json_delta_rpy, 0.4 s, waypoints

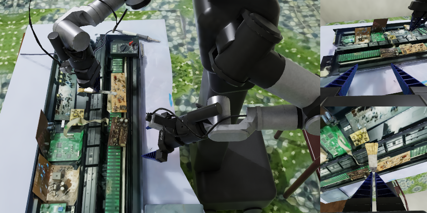R 415 -45 173, -8 2 -100, -34 -94 1, 9. L 236 210 206, 79 -14 -60, -16 -99 2, 103. Camera 219 749 1183, -3 -57 -82, -100 6 0

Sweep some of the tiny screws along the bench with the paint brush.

{"right": {"position": {"x": 0.6, "y": -0.8, "z": -0.1}, "rotation": {"roll": 0.1, "pitch": 0.0, "yaw": -0.4}, "grip": 0.00}, "left": {"position": {"x": 8.9, "y": -28.9, "z": -8.8}, "rotation": {"roll": -3.0, "pitch": 1.4, "yaw": -1.2}}}
